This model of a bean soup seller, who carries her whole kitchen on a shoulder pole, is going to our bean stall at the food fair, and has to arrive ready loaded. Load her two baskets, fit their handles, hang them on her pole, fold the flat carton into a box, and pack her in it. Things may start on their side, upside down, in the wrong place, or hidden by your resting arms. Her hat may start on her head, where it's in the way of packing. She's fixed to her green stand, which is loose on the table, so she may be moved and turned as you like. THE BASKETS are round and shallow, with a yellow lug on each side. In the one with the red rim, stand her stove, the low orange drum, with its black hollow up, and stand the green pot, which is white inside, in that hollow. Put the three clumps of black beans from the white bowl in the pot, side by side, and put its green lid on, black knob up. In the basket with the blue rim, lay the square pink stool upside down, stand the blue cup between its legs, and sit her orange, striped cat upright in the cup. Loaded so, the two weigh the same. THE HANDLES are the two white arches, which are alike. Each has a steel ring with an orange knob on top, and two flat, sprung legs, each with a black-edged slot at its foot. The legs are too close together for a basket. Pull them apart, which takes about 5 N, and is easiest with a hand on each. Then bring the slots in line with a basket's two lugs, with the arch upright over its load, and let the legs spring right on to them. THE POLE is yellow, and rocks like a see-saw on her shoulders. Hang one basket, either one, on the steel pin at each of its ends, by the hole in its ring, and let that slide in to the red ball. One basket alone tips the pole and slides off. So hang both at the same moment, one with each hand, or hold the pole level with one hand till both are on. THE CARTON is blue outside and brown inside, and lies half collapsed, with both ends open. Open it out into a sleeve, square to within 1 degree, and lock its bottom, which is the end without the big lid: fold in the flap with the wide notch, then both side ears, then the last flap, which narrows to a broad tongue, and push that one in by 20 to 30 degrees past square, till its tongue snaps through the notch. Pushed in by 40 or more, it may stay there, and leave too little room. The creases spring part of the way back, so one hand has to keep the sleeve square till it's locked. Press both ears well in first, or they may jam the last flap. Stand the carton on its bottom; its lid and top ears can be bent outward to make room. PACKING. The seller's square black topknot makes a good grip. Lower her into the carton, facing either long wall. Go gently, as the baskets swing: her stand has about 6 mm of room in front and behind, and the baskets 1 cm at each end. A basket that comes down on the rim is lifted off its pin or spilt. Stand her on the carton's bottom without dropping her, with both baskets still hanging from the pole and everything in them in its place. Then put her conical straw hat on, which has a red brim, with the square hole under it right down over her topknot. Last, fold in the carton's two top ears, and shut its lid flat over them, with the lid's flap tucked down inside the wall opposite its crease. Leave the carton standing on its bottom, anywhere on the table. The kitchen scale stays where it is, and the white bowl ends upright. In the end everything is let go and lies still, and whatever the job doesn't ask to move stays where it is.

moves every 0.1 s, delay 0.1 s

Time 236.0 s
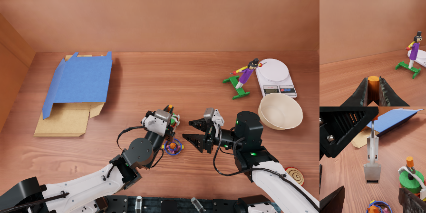C563 R518644302409525533540536584061 L503631314545502589589499455012

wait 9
R490503503
R479507506
R479511505497501500500
R486512506495504499500
R491510506495505499500
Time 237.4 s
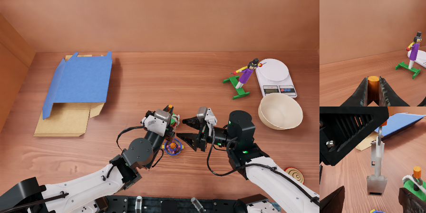C563 R512644303407522531537533587061 L503630314545502589589499455012

R491510505496504498500
R493509505496504498500
R495506505497504499500
R497504505498503499500
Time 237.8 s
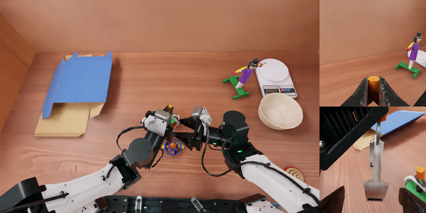C563 R510646304408523532538534586061 L503630314545502589589499455012

R499504503497503499500
R499504502498503499500
R499504501498502499500
R500504501498502499500
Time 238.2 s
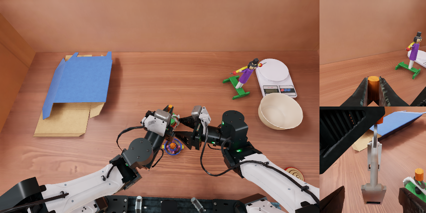C563 R509646305408523532539534585061 L503630314545502589589499455012

R500504501498502499500
R500504501
R500505501498502499500
R500504501498502499500
R500504501498502499500
R500504501498502499500
R500504501
R500504501
R500504501
R500504500
R500504500
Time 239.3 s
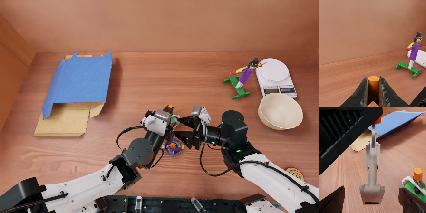C563 R509646305409524533540535585061 L503630314545502589589499455012

R500503499
R500503499
R500502499
R500502499
R500502499
R500502499
R500502499
R500502499
R500502499
R500502499
R500502499
R500502499
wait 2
R500502499500500500460
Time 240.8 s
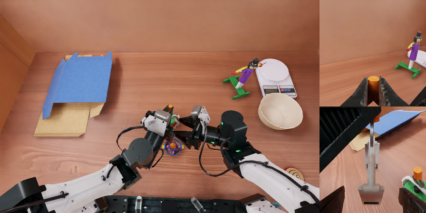C563 R509647305409524534541535584061 L503630314545502589589499455012

R500502499500500500460
R500501499500500500474
R501501500500500500491
R501501500500500500492
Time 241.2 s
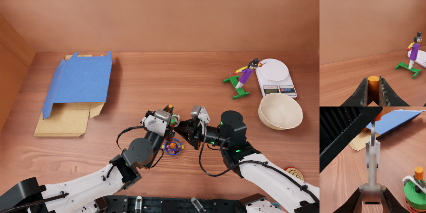C563 R509647305409524533540535584022 L503630314545502589590499455012

R501501500500500500493
R501501500500500500493
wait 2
L500500500500500499519
L500500500500500499519
L500500500500500500515
hold
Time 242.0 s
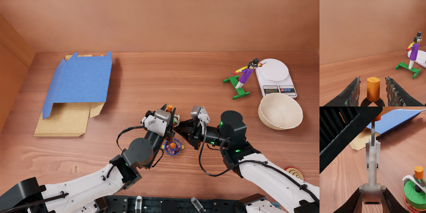C563 R509647305409524533540536584022 L503630314545502589590499455030

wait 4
L499502497
L498503495
L495503490
L493505485
R505490493507492498490 L487510474
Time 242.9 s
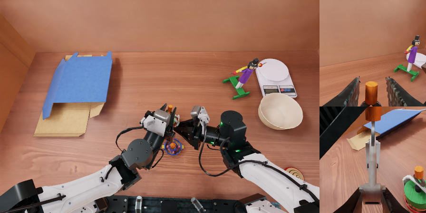C563 R509647305409524533540536584022 L503627313545499589589497455030

R510480488513484497490 L482516467497500503500
R512473486522476498490 L476527473496510506500
R509466488532471501490 L473535483495521508500
R507487486533470502490 L478542487494532511500
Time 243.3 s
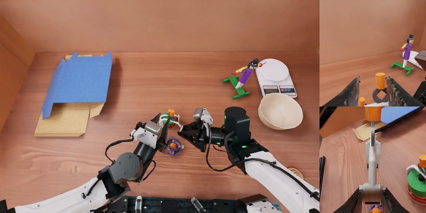C563 R512648302408530524534536587022 L498628305548500588588497452030

R506505487533471503490 L491542482494542511500
R504521491527477503490 L500542474494549511500
R503524496524484504490 L504545467492553511500
R501517500519490505490 L504547462491555511519
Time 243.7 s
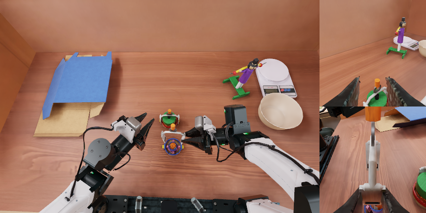C563 R515654296405530503509516598022 L485637308568510573573503431030

R501513500513493504490 L503541460492555509519
R502510497506496504490 L500524463498555505521
R502508496503497503490 L496511468505554502513
R502504496501498503490 L501502476516545496506
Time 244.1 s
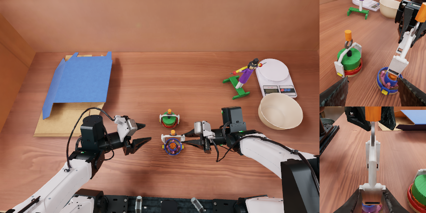C563 R515659297404528501502502600022 L481656300589535528535484408058

R501501497500498503490 L506503485523537494500
R501499497499499503490 L508503493524526494500
R501499498499499503490 L510501500523515494500
R501499498498499502490 L514499500516507494500
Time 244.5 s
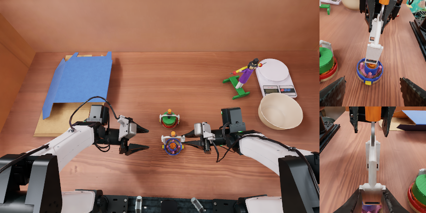C563 R515660297404528501501501600022 L481659296594534500505486401061

R501499498498499502490 L518501496505504494500
R501498498498500502490 L516504487494502495500
R501498499 L512505484489501496500
R501498498498500502490 L507504486489500496500
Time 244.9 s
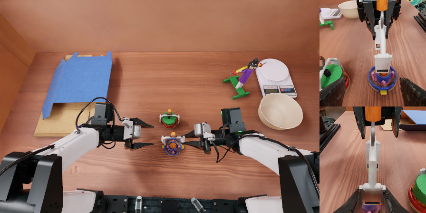C563 R515660297404528500500500600022 L486658300595531501498508400061

R501498498497500502490 L504504487490500497500
R501498498498500502490 L502504487491501497500
R501498498498500502490 L502503487493501497500
R501498498497500502490 L502503487494501497500
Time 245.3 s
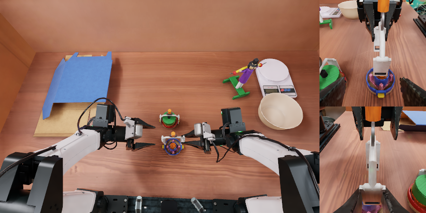C563 R515660297404528501500500600022 L487658299595531501499504400061

R501498498497500502490 L502503487494501497500
R501498498498500502490 L502503487494502498500
R501498498497500502490 L502504487495502498500
R501498498497500502490 L502503489496502498500
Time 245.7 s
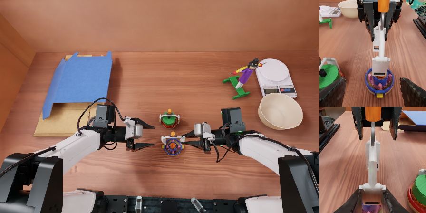C563 R515660297404528501500500600022 L487658299595531501500502400061

R501498498497500502490 L502503490497502497500
R501498498497500502490 L502503490497502497500
R501498498498500502490 L502503490497502497500
R501498498498500502490 L502503489496502498500
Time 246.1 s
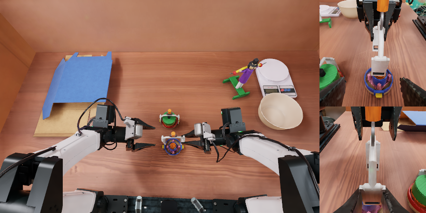C563 R515660297404528501500500600022 L487658299595531500500502400061

R501499498 L502503489496502498500
R501499498 L502503489496502497500
R501500498 L502503490497502497500
R500500498 L502503490497502497500
R500500498 L502503489496502497500
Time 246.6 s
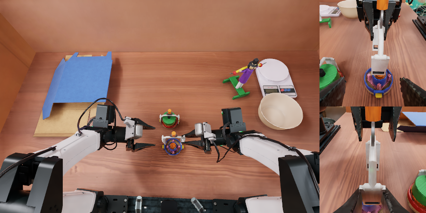C563 R515659297404527500501500600022 L487658299595531500500502400061

L502503489496502498500
L502503489496502498500
L502503489496502497500
L502503489496502497500
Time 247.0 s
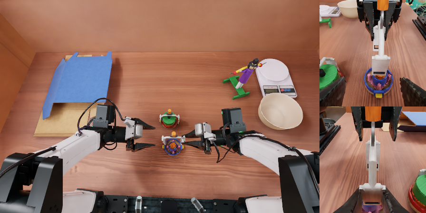C563 R515659296404527500501501600022 L487658299595531500500502400061

L501503489496502498500
L501503489496502498500
L502502490497502497500
L502502491498501497500
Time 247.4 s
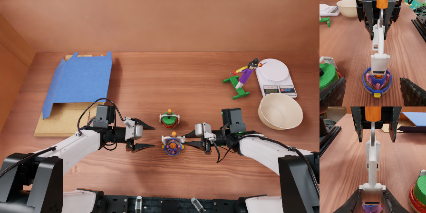C563 R515659296404526500500502600022 L487659298595531500500501400061

L502502491497501497500
L501503489495502498500
L501504488494502498500
L502503490496502498500
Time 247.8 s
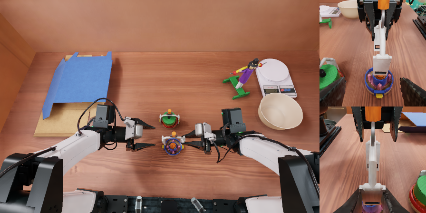C563 R515659296403526500500502600022 L487658299595531500500502400061

L502502492498501497500
L502502492498501497500
L501503489496502498500
L501504487494502498500
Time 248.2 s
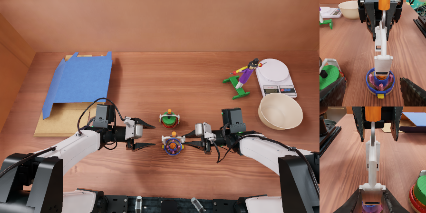C563 R515659296403526500500502600022 L487658299595530501500503400061

L501503489496502498500
L502502491497502497500
L502502491497501497500
L502502491497501497500
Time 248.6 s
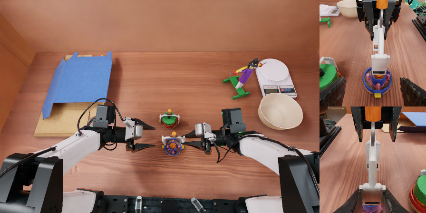C563 R515659296403526500500502600022 L487658299595531500500502400061

L501503490496502498500
L501504488495502498500
L501503489496502498500
L502502491497502497500
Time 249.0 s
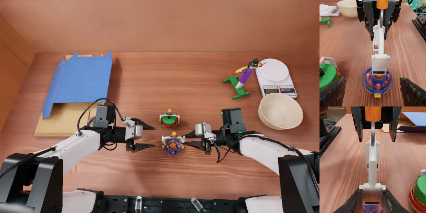C563 R515659296403526500500502600022 L487659298595531500500501400061

L502502491497501497500
L502502491497501497500
L501503490496502498500
L501504488495502498500
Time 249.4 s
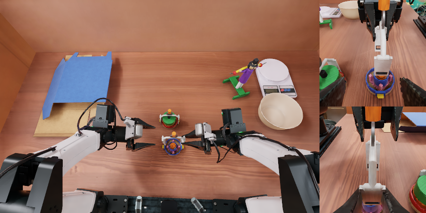C563 R515659296403526500500502600022 L487658299595530501500503400061

L501503489496502498500
L502502491497502497500
L502502491497501497500
L501502494498501498500
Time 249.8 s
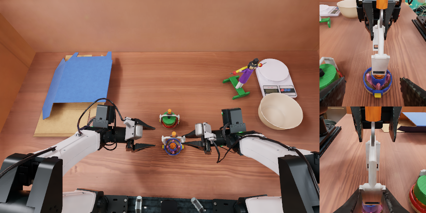C563 R515659296403526500500502600022 L487659298595531500500502400061

L499502495497500499500
L499502494497500499500
L500502495497500499500
L500502495497500499500
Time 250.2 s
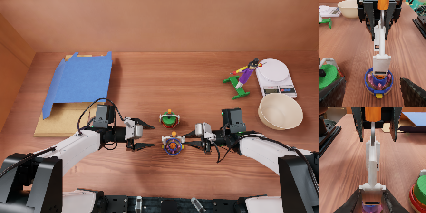C563 R515659296403526500500502600022 L487658299595531501500503400061

L500502495497500499500
L500502495497500499500
L500502495497500498500
L500502493497501498500
L500503491496501498500
L500503491496501498500
L500502492497501498500
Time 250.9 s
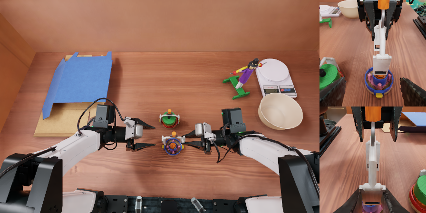C563 R515659296403526500500502600022 L487658299595531501500502400061

L501503490496501497500
L502503489496502497500
L502503489496502497500
L502503488495502497500
L502503488495502497500
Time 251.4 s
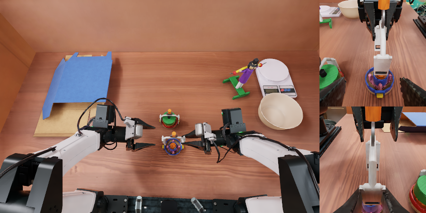C563 R515659296403526500500502600022 L487658299595531501500503400061

L502503488495502497500
L502503488495502497500
L502503488495502497500
L501503489496502498500
L501502493497501498500
L501501497
L501501498
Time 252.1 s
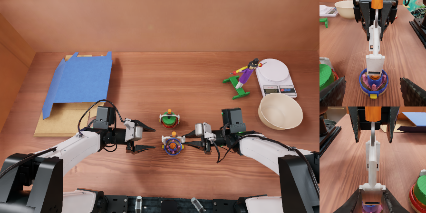C563 R515659296403526500500502600022 L488659297596529499499500400061

L500501498
L500501498
L500501498
L500502498
L500501498
L500501498
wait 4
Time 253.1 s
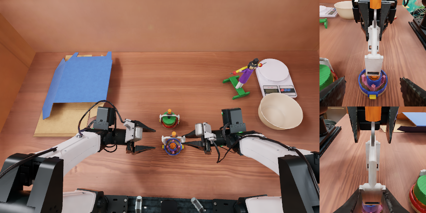C563 R515659296403526500500502600022 L488659296596529498499499400061

hold
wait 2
L507502501
L513504501
L518507499496500501500
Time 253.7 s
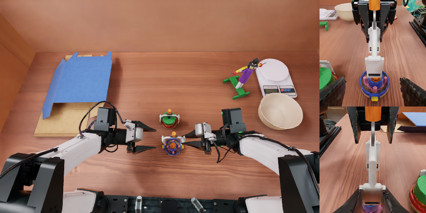C563 R515659296403526500500502600022 L488659297596528499498503400061

L518510499493499502500
L514512501491497503500
L510514502490496503500
L506513503491496504500
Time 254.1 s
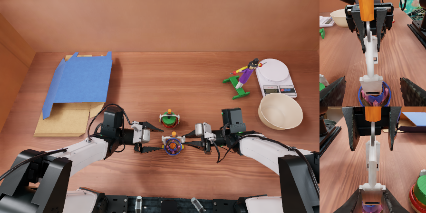C563 R515659296403526500500502600022 L495659296597525496494506400061

L504511503493496504500
L502509503496496503500
L500508504497497503500
L499509503496497503500
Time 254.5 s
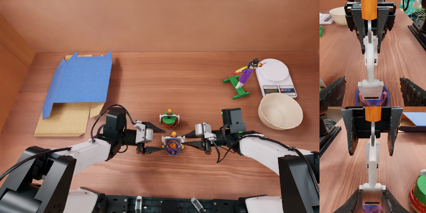C563 R515659296403526500500502600022 L497660295597525496496502400061

L499508504497497503500
L499507504498497503500
L499507504499497503500
L499507504499498503500
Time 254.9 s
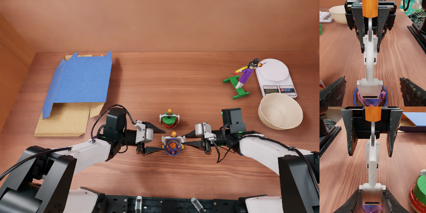C563 R515659296403526500500502600022 L497660295597526496496500400061

L499507504499498503500
L499507504500498503500
L499506505500498503500
L499506505500498503500
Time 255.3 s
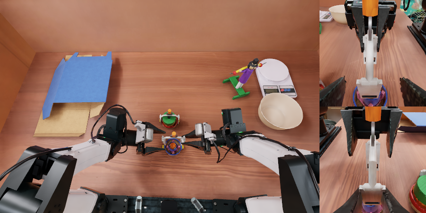C563 R515659296403526500500502600022 L497660295597526496496499400061

L499506505500498503500
L500506505501498503500
L500506505501498503500
L499506505501498503500
L499506505501498502500
L499505505501498502500
L499506505500498503500
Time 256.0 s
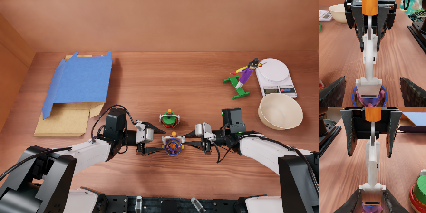C563 R515659296403526500500502600022 L497660295596526496496499400061

L499506504500498503500
L499506505500498503500
L499505505501498502500
L499505505501498502500
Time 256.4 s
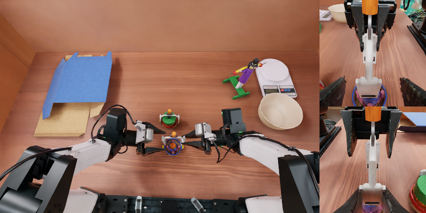C563 R515659296403526500500502600022 L497660295596526496496499400061

L499505505500498502500
L499506505500498503500
L499506505500498503500
L499506505500498503500
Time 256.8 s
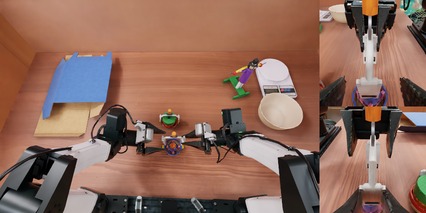C563 R515659296403526500500502600022 L497660295596526496496499400061

L499505505501498502500
L499505505501498502500
L499505505501498502500
L499506505500498503500
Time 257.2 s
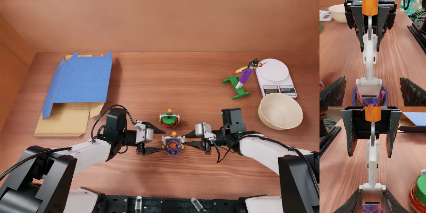C563 R515659296403526500500502600022 L497660295596526496496499400061

L499506505500498503500
L499506505500498503500
L499505505501498502500
L499505505501498502500
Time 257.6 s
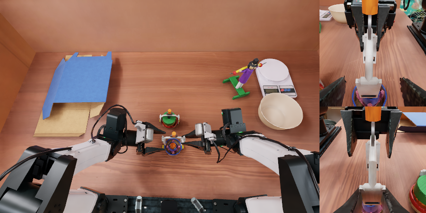C563 R515659296403526500500502600022 L497660295596526496496499400061

L499505505500498502500
L499506505500498503500
L499506505500498503500
L499508507500497504500
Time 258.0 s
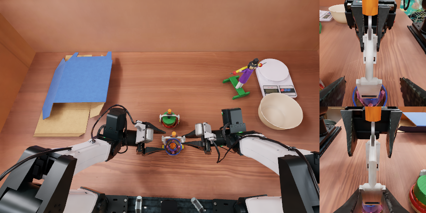C563 R515659296403526500500502600022 L497660295596526496496499400061

L498509509501496505500
L498509509501496504500
L499508508501497504500
L499505505501498502500
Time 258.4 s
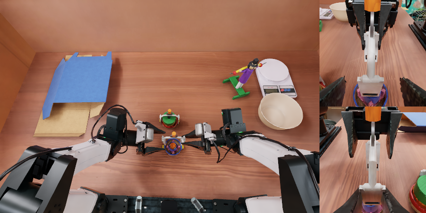C563 R515659296403526500500502600022 L497661295596527497497499400061

L500502503501499501500
L500502503
L500503502
L500503502
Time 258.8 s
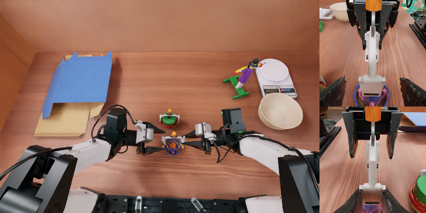C563 R515659296403526500500502600022 L497661296596527497497499400061

L500503502
L500503502
L500503502
L499503502
L499503502
L500503502
L500503502
L499503502
L499503502
L499503502
L500503502
L499503502
L499503502
L500503502
L500503502
L499503502
L499503502
L500503502
L500503502
L499503502
L499503502
L500503502
L499503502
L499503502
L499503502
L499503502
L500503502
L499503503499499501460
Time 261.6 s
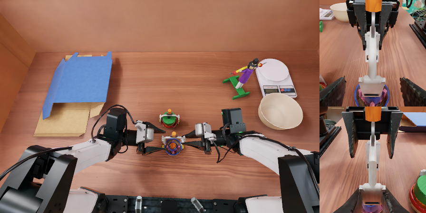C563 R515659296403526500500502600022 L497661296596527497497500400061

R501500500 L498503503499499501460
R502501500500500493490 L497503503500498508470
R503502501500500486490 L497503503500499514488
R504499507506500481490 L497498508506499518489
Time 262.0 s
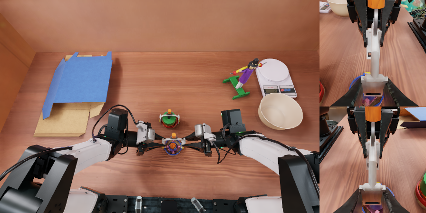C563 R515661294404529497500510600022 L497663293594533495497491400022

R504496514513499479490 L497494514512500519489
R505498514513499477490 L496497515512499521489
R506501513511500475490 L495499515511499523490
R507501513510500474490 L495500514510499523490
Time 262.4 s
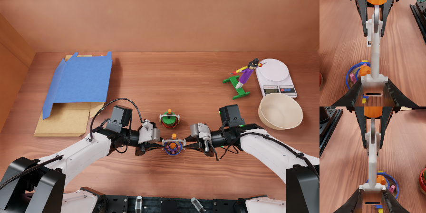C563 R517661293412547496501510599022 L496663293586551493498491400022

R507500513510500474490 L495498514509499523490
R505508513509501481490 L496507514509499517490
R504515512509501488490 L497513514509499510490
R503512510506501493490 L498513511506499505490
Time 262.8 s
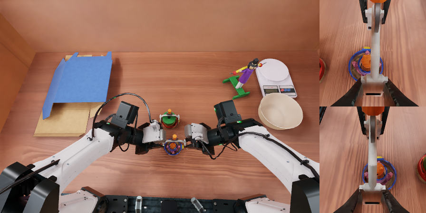C563 R518663295423564497501506600022 L495665295574567496499495400022

R503517503502501494490 L498517504501499503490
R502519500500501496490 L498519501500499503490
R501520499499501496490 L498520499499499503490
R501517498499501496490 L497518499499499503490
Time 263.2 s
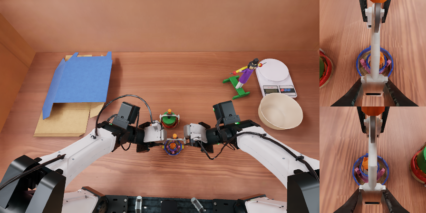C563 R518667297424566500501501600022 L495668297574568499498500400022

R501512498499501496490 L497513499499499503490
R501511498499501496490 L498511499499499502490
R501512499499501496490 L498512500
R501514499499501496490 L498514499499499502490
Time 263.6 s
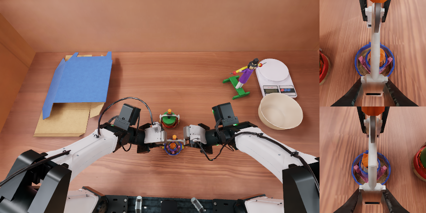C563 R518670297425566500501501600022 L495671297573568499498500400022

R501514499499501497490 L498514499499499502490
R501512498499501497490 L498512499499499502490
R501509498499501497490 L498509499498499502490
R501506498499501497490 L498506499499499502490
